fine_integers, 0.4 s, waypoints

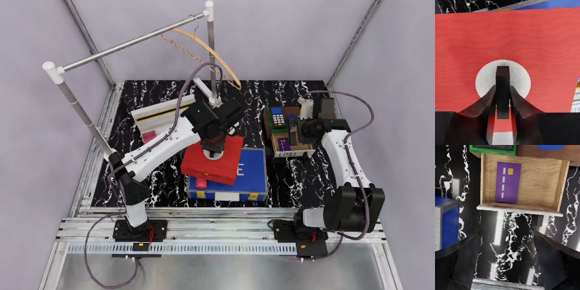R 311 -305 158, 52 9 -85, 15 -99 -1, 67. L 229 25 235, 39 -8 -92, -27 -96 -3, 14. Camera -171 12 947, 50 0 -86, 0 -100 0
31128,-30549,15839,-29653,-2208,-8381,6723,22932,2499,23484,30210,-4214,6379,1448

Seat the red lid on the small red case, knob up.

31116,-30543,15847,-29652,-2227,-8383,6808,23194,7760,24044,30026,-3498,6446,0
